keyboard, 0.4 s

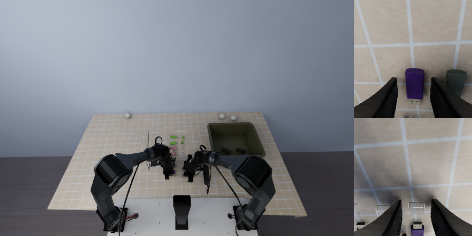R 39 850 282, -35 94 1, -3 0 -100, 33. L -43 847 285, 16 98 -12, 5 11 99, 33. Camera 866, -1 78 62, 100 1 0

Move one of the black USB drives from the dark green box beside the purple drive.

R> d31 r44 w13 k1 e2 l2 L> r13 w1 i1 q1 l1
